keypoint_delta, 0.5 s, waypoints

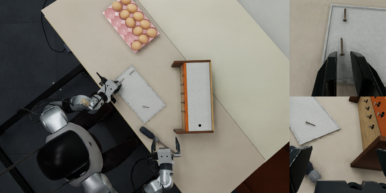R 85 1109 -136, 2 49 87, 99 -16 7, 82. L -118 1200 101, 55 61 56, 72 -1 -70, 17. Camera 1221, 0 100 4, 100 0 0

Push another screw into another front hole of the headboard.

R500500500 L502507503497499506503498500
